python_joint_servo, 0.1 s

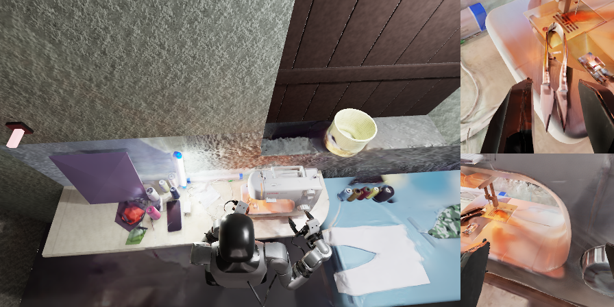R joints 15 -16 -71 -39 24 48 80, 170 -280 205, 89 38 -26, 38 -92 -4, 80. L joints -21 5 -33 -43 -56 77 61, 242 -47 118, 74 -42 -53, -49 -87 1, 30. Camera -91 40 1217, 50 -1 -86, 0 -100 1
right.servo_j([0.264, -0.287, -1.243, -0.684, 0.411, 0.841, 1.390])
right.gripper.move(0.080)
left.servo_j([-0.375, 0.089, -0.580, -0.744, -0.973, 1.344, 1.061])
left.gripper.move(0.030)

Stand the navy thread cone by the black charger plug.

left.servo_j([-0.333, 0.253, -0.486, -0.961, -1.130, 1.330, 1.092])
left.gripper.move(0.058)
